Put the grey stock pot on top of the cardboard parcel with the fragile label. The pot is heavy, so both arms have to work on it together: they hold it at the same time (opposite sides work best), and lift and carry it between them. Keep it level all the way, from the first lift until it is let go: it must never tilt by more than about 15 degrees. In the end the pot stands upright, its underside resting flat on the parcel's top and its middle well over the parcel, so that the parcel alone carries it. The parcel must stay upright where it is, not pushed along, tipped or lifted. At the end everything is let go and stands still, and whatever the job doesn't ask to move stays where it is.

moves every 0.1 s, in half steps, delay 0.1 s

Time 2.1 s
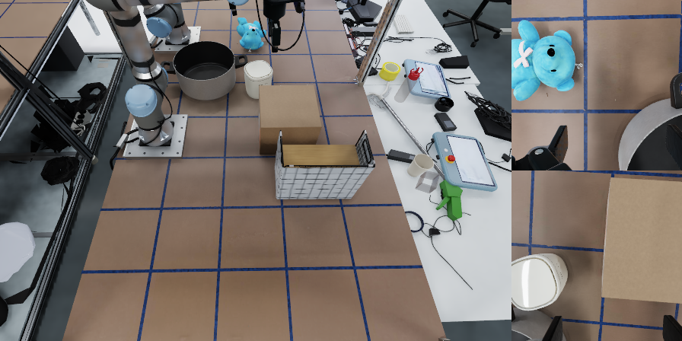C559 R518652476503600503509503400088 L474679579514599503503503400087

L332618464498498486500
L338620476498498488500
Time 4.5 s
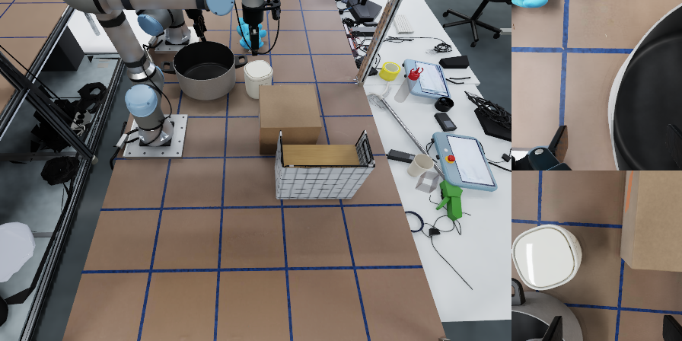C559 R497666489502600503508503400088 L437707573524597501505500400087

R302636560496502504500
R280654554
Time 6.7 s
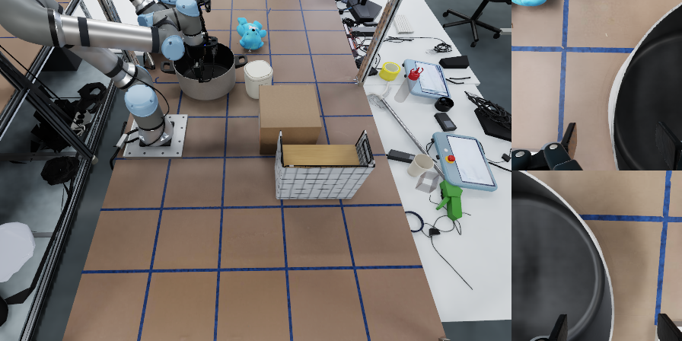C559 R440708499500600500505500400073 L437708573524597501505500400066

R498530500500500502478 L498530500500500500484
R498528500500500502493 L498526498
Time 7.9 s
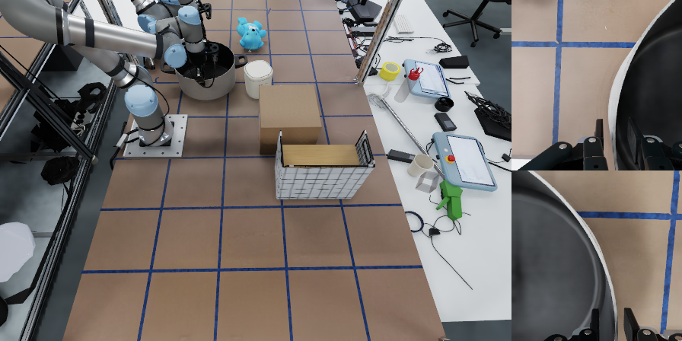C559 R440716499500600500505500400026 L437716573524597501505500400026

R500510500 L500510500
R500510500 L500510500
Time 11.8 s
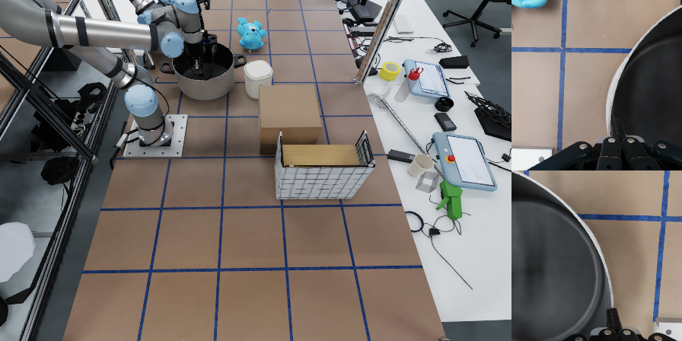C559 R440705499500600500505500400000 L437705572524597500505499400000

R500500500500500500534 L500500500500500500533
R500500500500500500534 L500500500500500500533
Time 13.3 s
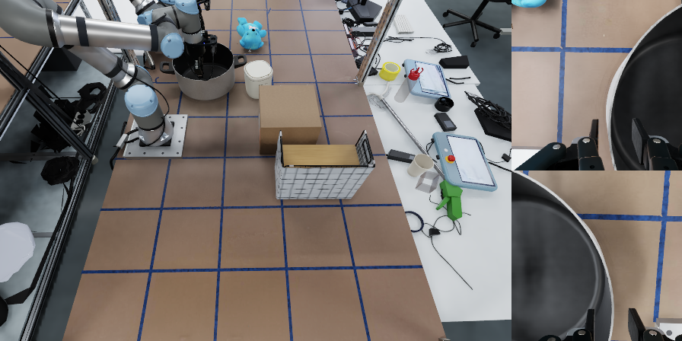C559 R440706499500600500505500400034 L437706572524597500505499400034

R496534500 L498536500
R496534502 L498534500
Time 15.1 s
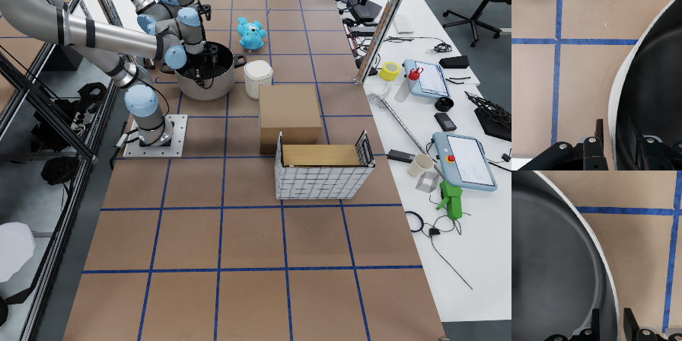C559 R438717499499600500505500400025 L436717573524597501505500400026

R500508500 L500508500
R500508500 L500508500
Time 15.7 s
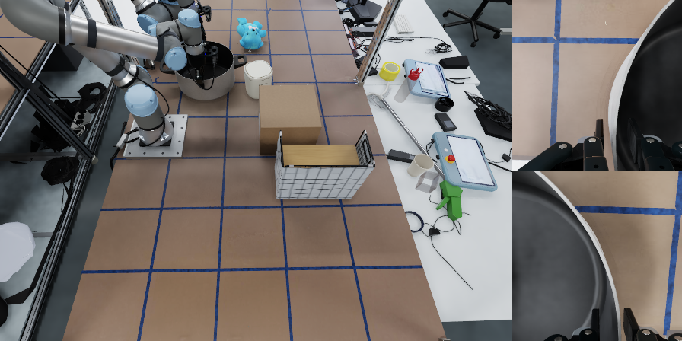C559 R438719499499600500505500400025 L436718573524597501505500400026

R500502500500500500474 L500502500500500500474
R500500500500500500474 L500500500500500500474
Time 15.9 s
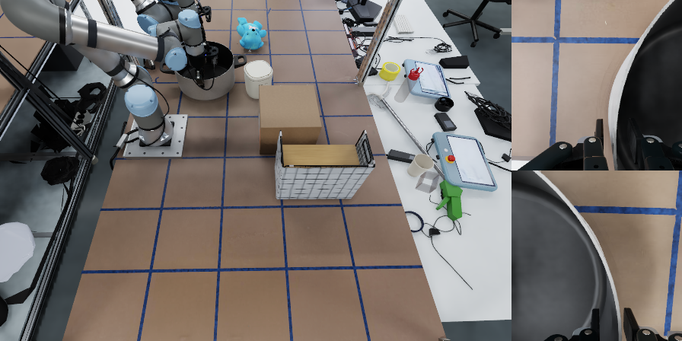C559 R439719499499600500505500400025 L436719573524597501505500400026

hold
R500500500500500500482 L500500500500500500488
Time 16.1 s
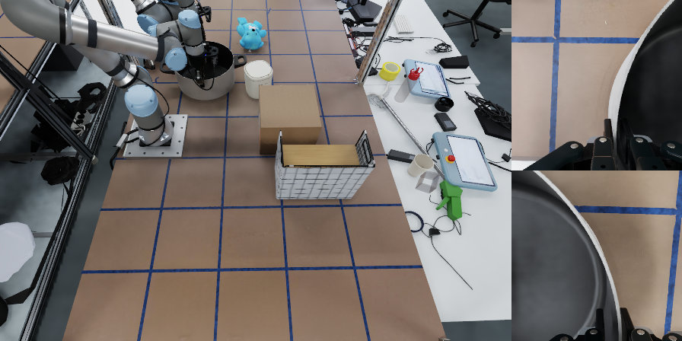C559 R438719499499600500505500400014 L436719573524597501505500400010

R500500500500500500491 L496494502500500500491
R500498500500500500491 L498494502500500500490
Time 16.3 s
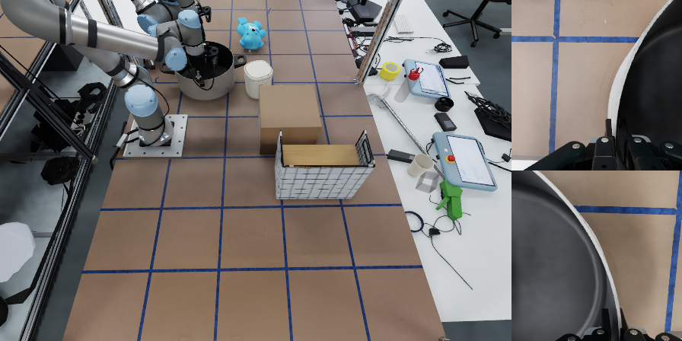C559 R438719499499600500505500400009 L436719573524597501505500400009

R500498500500500500491 L498494502500500500490
L500496502
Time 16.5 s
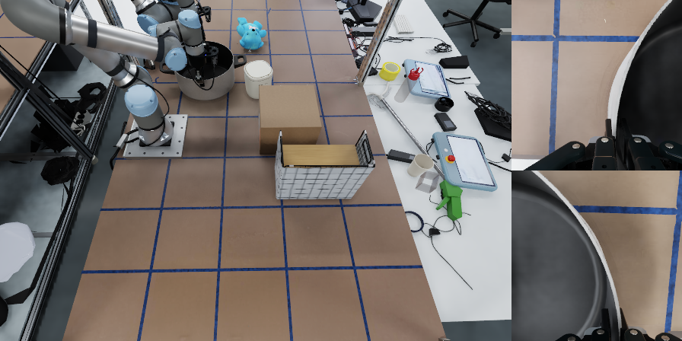C559 R438719499499600500505500400009 L435719573523597501505500400009

L502496502
L504496502
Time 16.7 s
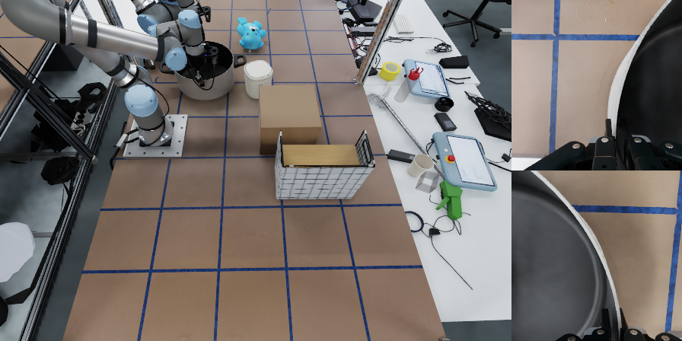C559 R438719499499600500505500400009 L435719573523597501505500400009

L504496502
L504496502
L504496502
L504496502
L504496502
L504496502
R502486498 L504484502
R502474498 L504472502
R502470498 L504468502
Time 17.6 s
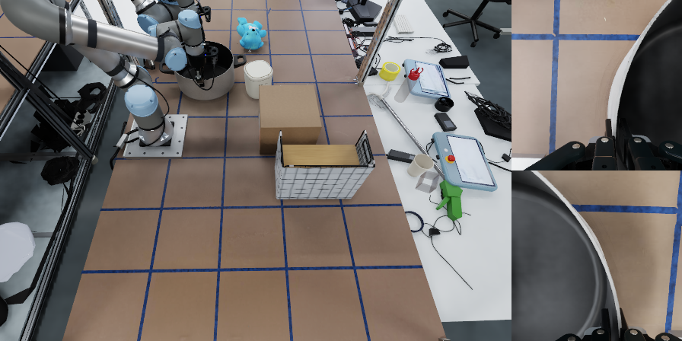C559 R438719499499600500505500400009 L435719573523597501504500400009

R504472500 L506470502
R504480500 L506478502
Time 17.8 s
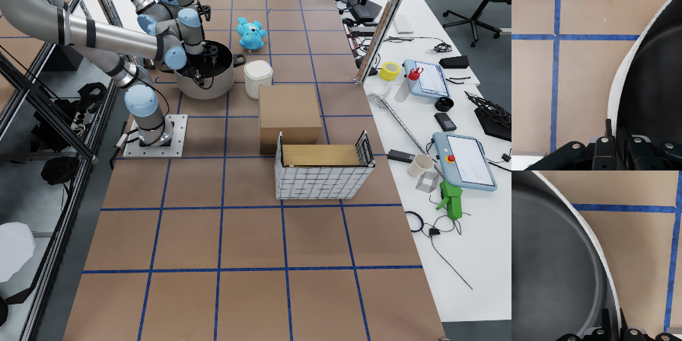C559 R438718499499600500505500400009 L435717573523597501504500400009

R504488500 L506484502
R504492500 L506488502
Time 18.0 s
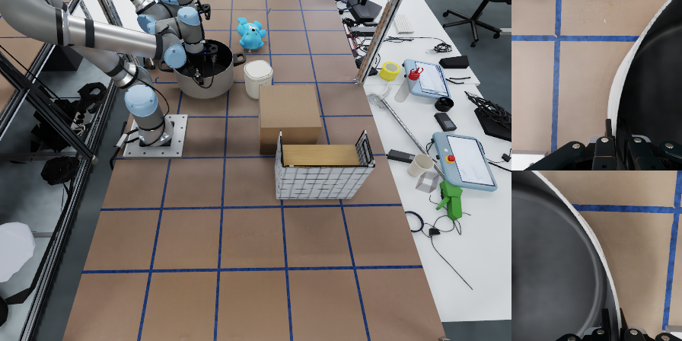C559 R438716499499600500505500400009 L435716573523597501504500400009

R504494500 L506490502
R504494498 L506492502
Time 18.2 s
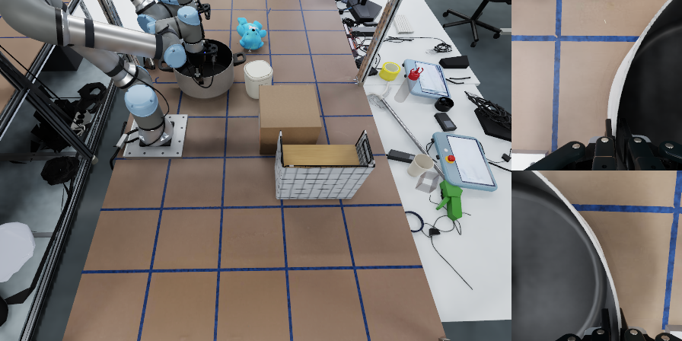C559 R438716499499600500505500400009 L435716573523597501504500400009

R506494498 L506492502
R506494498 L506492502
R506496498 L506494502
R506496498 L506494502
R506496498 L506494502
R506496498 L506494502
R504496498 L506494502
R504496498 L506494502
R504496498 L506494502
R504484498 L506482502
R506472498 L506470502
R506460498 L506458502
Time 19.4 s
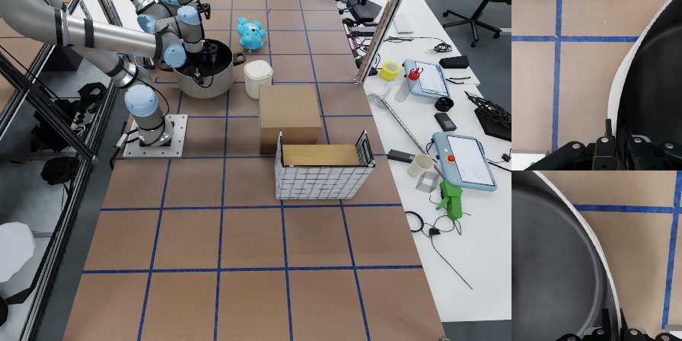C559 R438716499499600500505500400009 L435715573523597501504500400009

R506452498 L506450502
R506448498 L506446502
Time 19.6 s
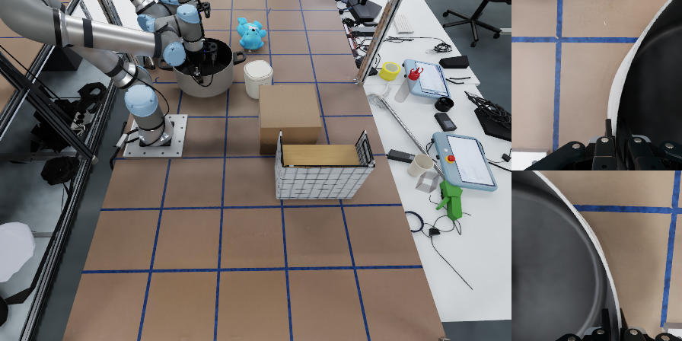C559 R438714499499600500505500400009 L435713573523597501504500400009

R506446498 L506444502
R504446500 L504444502
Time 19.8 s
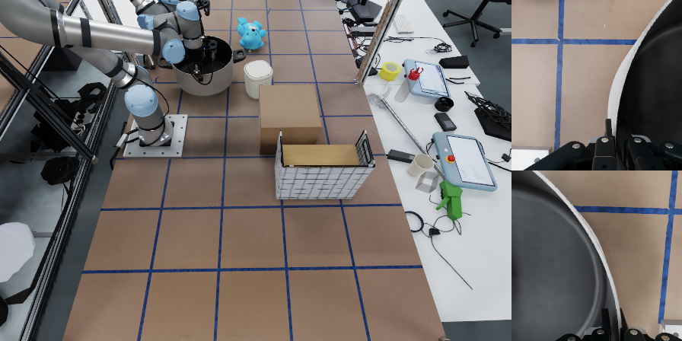C559 R438711499499600500505500400009 L435711573523597501504500400009

R504446500 L504444502
R504458500 L504454502
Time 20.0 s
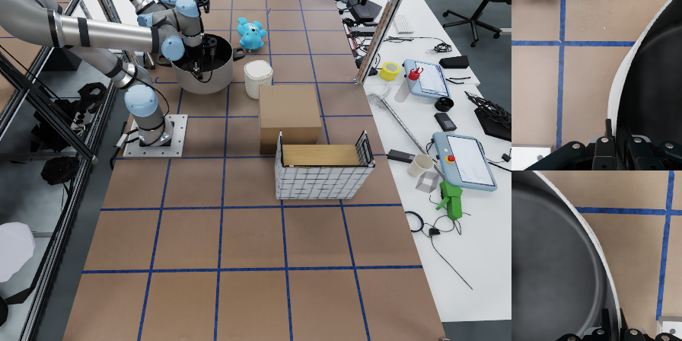C559 R438708499498600500505500400009 L435708573523597501504500400009

R506456498 L506454500
R508456496 L508454500
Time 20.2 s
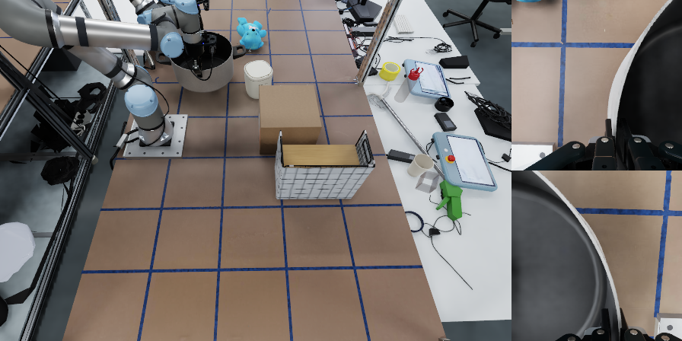C559 R438705499498600500505500400009 L435705573523597501505500400009

R508452496 L508450498
R510448494 L510446498
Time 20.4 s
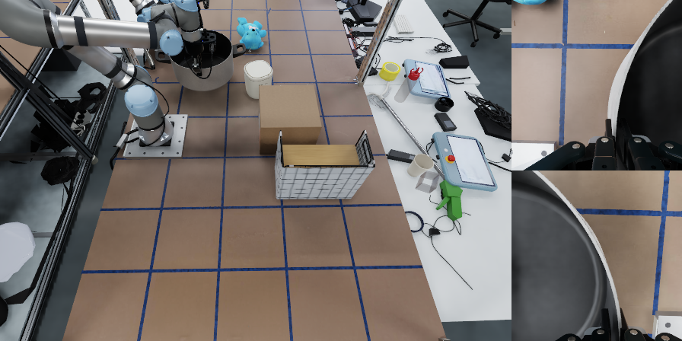C559 R438703499498600500505500400009 L435703573523597501505500400009

R510446494 L510444498
R510446494 L510444496
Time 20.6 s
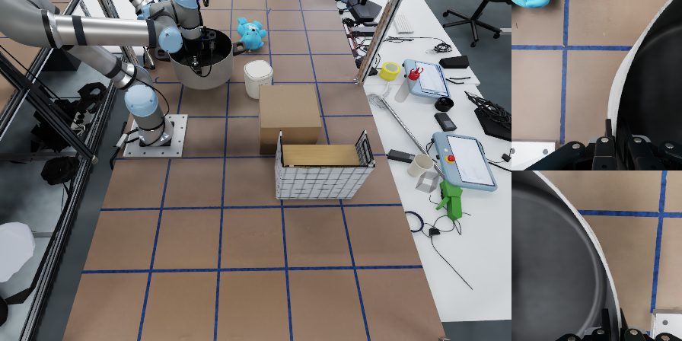C559 R438701499498600500505500400009 L435700572523597501505500400009

R510446494 L510442496
R510446494 L508442496
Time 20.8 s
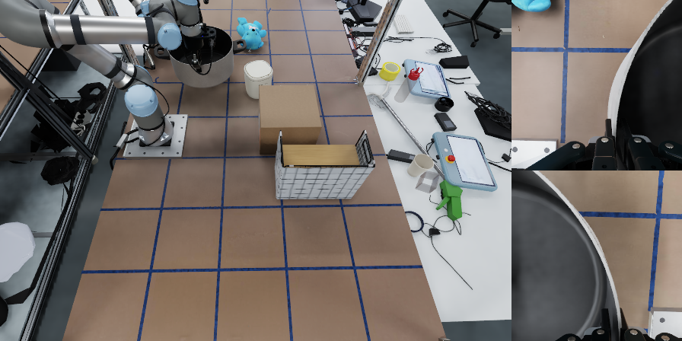C559 R439698499498600500505500400009 L436697572523597501505500400009

R508456496 L508454498
R512458492 L510456496
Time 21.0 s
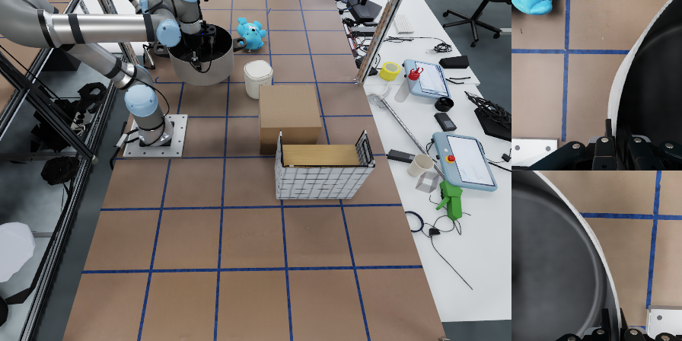C559 R439695499498600500505500400009 L436694572523597501505500400009

R514458490 L514456492
R518456486 L516454490
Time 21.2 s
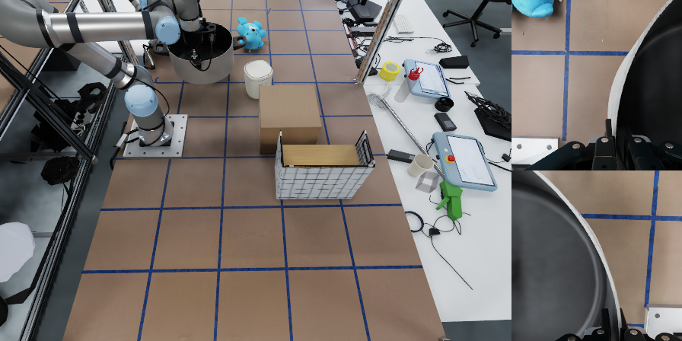C559 R439693498498600500505500400009 L436692572523597501505500400009

R520454484 L520452488
R520452484 L520450488
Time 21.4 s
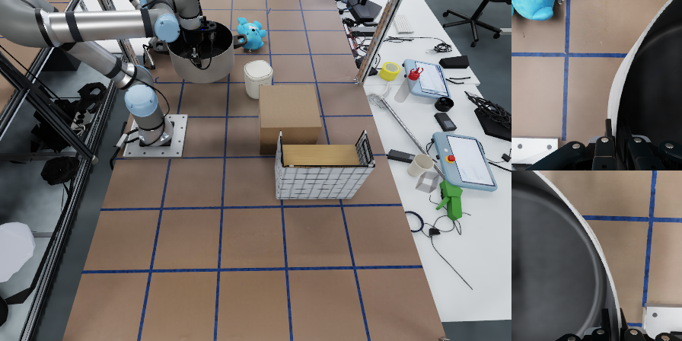C559 R440690498498600500505500400009 L437690571523597501505500400009

R522450484 L522448486
R522450484 L522448486
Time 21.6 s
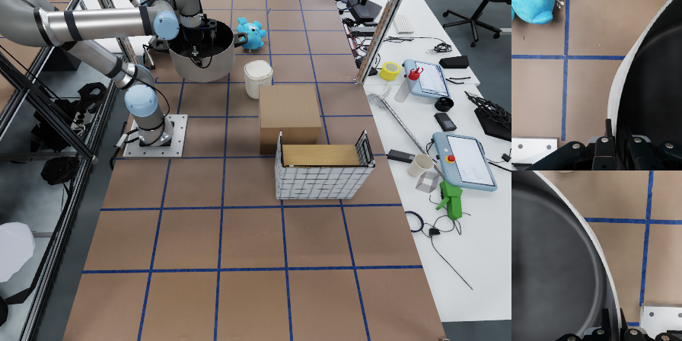C559 R441688497498600500505500400009 L438687570523597501505500400009

R522450484 L522448486
R524454480 L524452484
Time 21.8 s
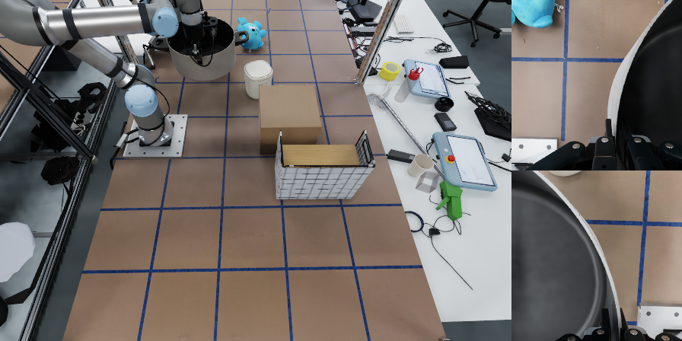C559 R442685496498600500505500400009 L439685569523597501505500400009

R526456478 L526454482
R530458476 L528458480
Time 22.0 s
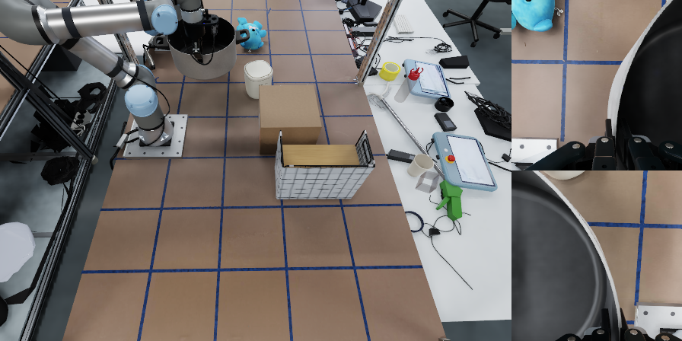C559 R443683495498600500505500400009 L440682568523597501505500400009

R532460474 L530460478
R532462474 L532460476
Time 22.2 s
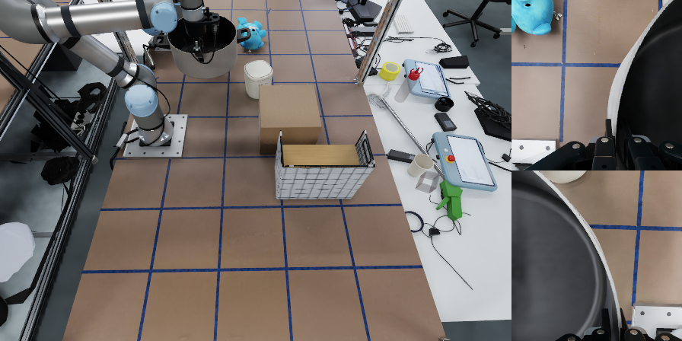C559 R445680494498600500505500400009 L442680567523597501505500400009

R534462474 L532460476
R534462474 L532462476
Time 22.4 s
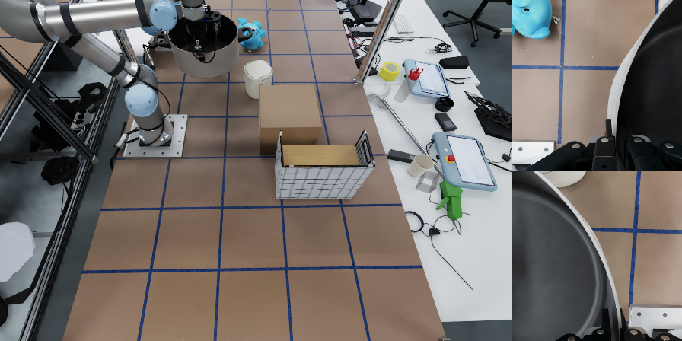C559 R446678492499600500505500400009 L443678565523597501505500400009

R534462474 L532462476
R534466472 L534464474
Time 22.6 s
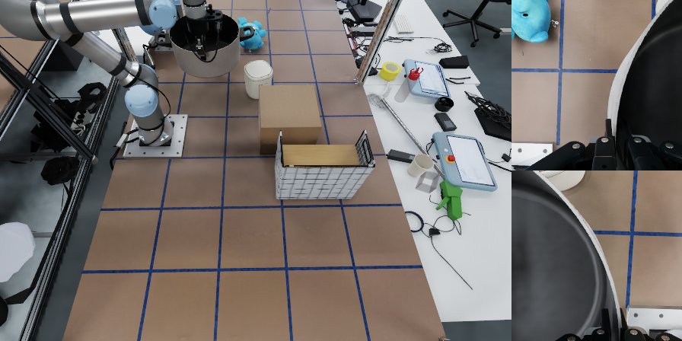C559 R448677491499600500505500400009 L445676564523597501505500400009

R536470470 L536468474
R538472468 L536470472
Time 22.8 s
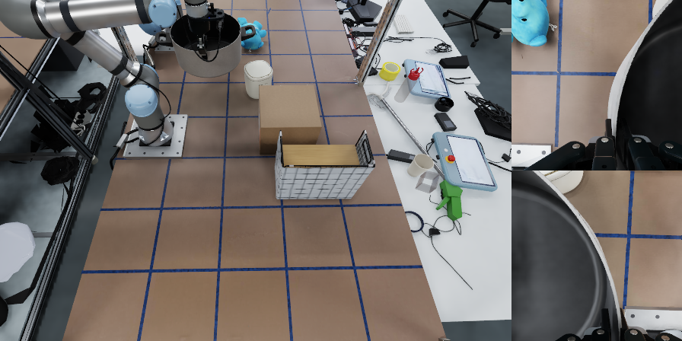C559 R450675489498600500505500400009 L447674562523597501505500400009

R538474468 L538472472
R540476468 L538474470
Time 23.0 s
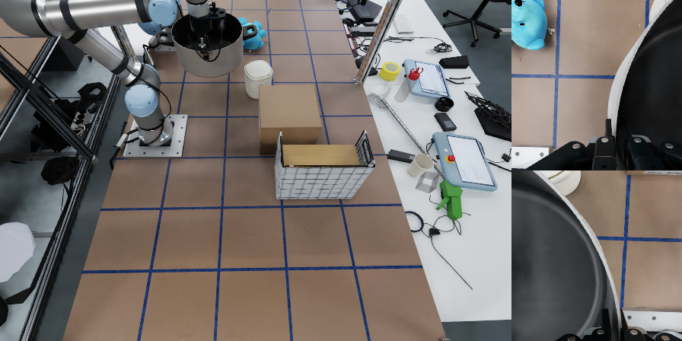C559 R452673487499600500505500400009 L449673561523597501505500400009

R540476468 L538474470
R540476468 L538474470
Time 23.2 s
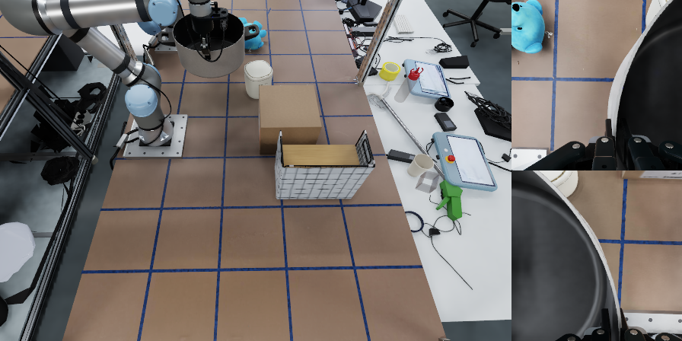C559 R454672486498600500505500400009 L451672559523597501505500400009

R540476468 L538474470
R532480474 L530478478
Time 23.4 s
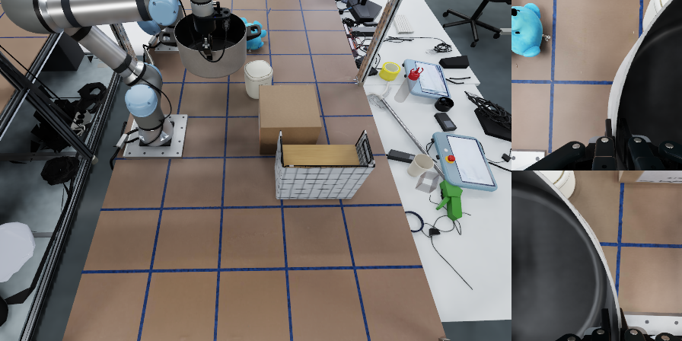C559 R456671484498600500505500400009 L453671557523597501505500400009

R532482474 L532480476
R532486472 L532484476
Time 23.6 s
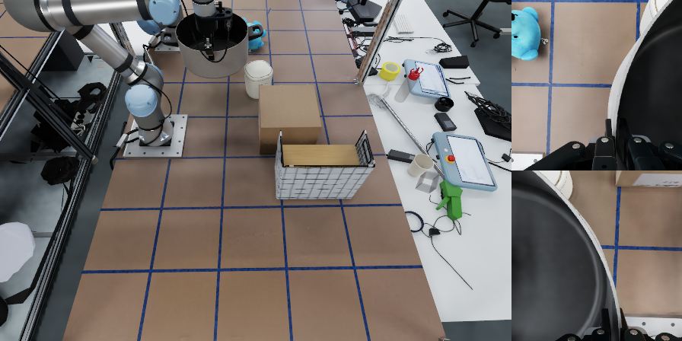C559 R458670482498600500505500400009 L455670555523597501505500400009

R536486470 L536484474
R538486468 L538484470
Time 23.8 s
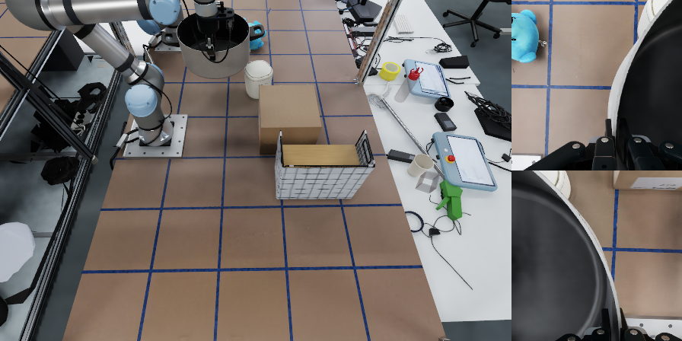C559 R460670481498600500505500400009 L457669554523597501505500400009

R540486466 L540484470
R542486466 L540484468
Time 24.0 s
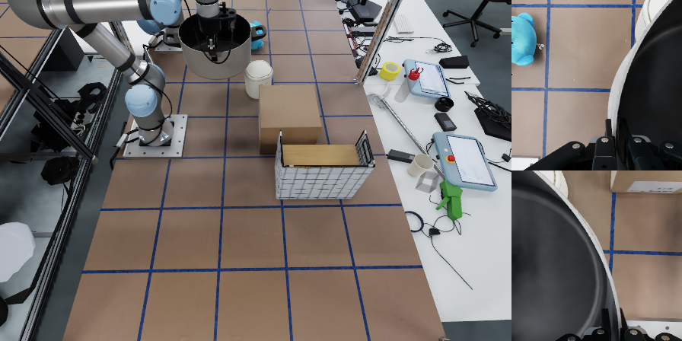C559 R461669479498600500505500400009 L459669552523597501505500400009

R542486466 L542484468
R542486466 L542484468
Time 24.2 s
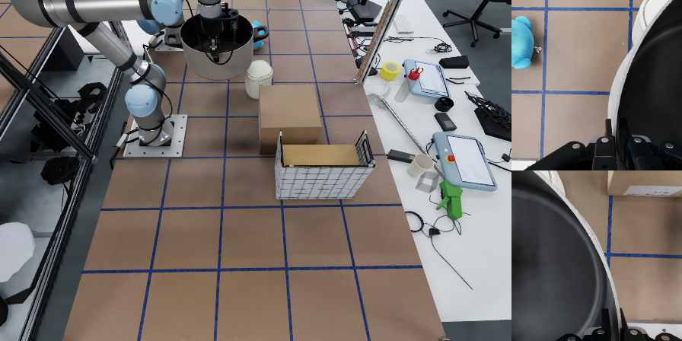C559 R464669477498600500505500400009 L461668550522597501505500400009

R534488472 L534486476
R534488472 L534486476
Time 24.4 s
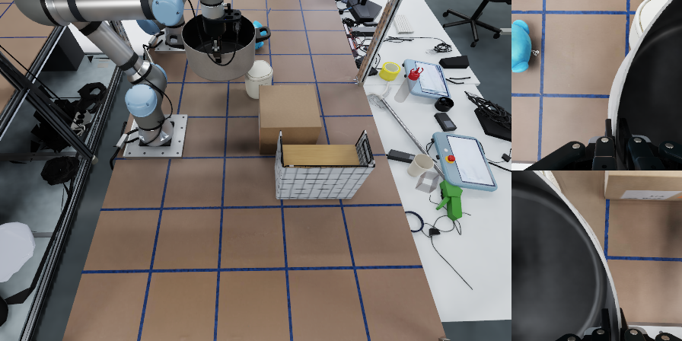C559 R466668475498600500505500400009 L463668549523597501505500400009

R534490472 L534488474
R538492470 L536488472
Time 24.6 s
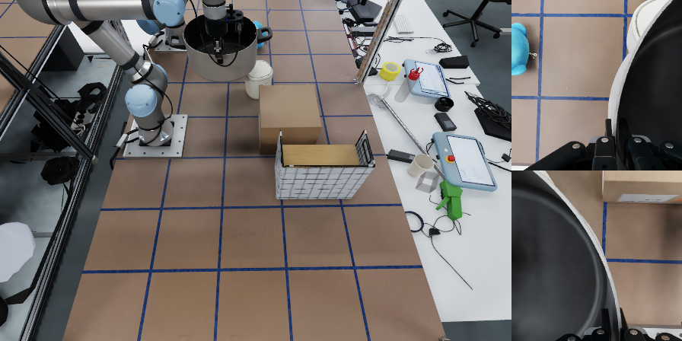C559 R468668474498600500505501400009 L465668547523597501505500400009

R540492468 L538488470
R542492466 L540488468
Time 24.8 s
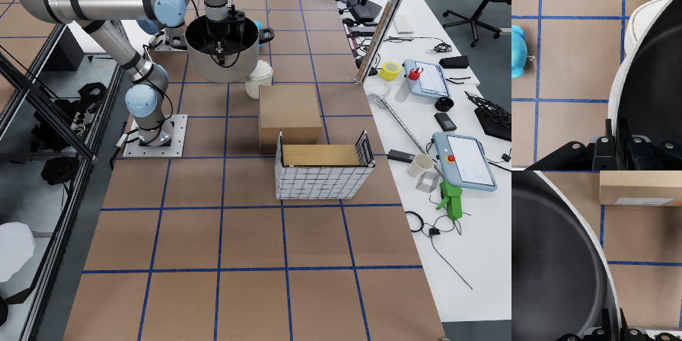C559 R469668472498600500505501400009 L467667545522597501505500400009

R542492464 L542490468
R542492464 L542490468
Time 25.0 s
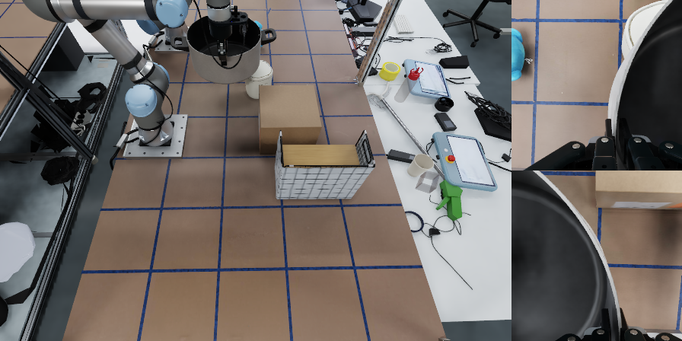C559 R472668470498600500505501400009 L469667544522597501505500400009

R542492464 L542490466
R534492472 L532490474
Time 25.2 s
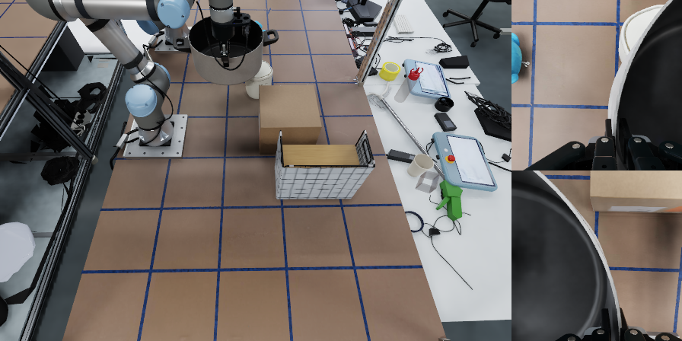C559 R474668468498600500505501400009 L471667542522597501505500400009

R534492472 L532490474
R534492472 L534490474
